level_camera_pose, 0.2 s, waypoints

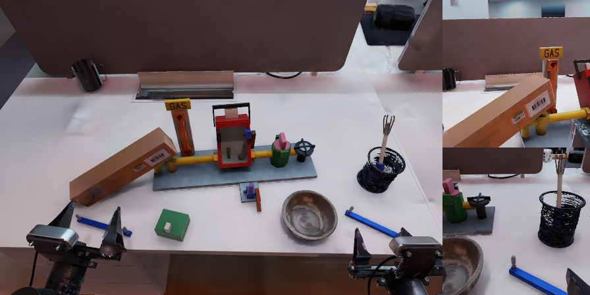R 307 578 231, 0 12 99, 100 1 0, 88. L -272 505 260, 16 -16 97, 99 -1 -16, 87. Camera 707, -3 77 63, 100 4 0
R577644308500512599600501500088 L432626315516484597599499484087

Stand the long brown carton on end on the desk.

R579646308508516598600503491088 L432626318508488599600505493087
